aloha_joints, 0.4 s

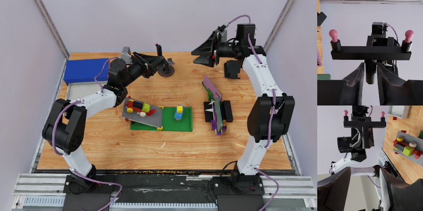R joints 1 106 99 -27 -69 51, 418 -123 327, 27 94 -20, 6 -23 -97, 44. L joints -25 98 61 42 21 -93, 425 9 300, 70 -71 6, -2 6 100, 16. Camera -196 -4 958, 52 2 -85, 1 -100 -2
[-0.431, 1.718, 1.058, 0.727, 0.360, -1.618, 0.17, 0.024, 1.856, 1.735, -0.473, -1.203, 0.882, 0.48]

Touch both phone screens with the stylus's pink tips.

[-0.512, 1.824, 1.102, 0.923, 0.265, -1.716, 0.00, 0.024, 1.856, 1.735, -0.473, -1.203, 0.882, 0.48]
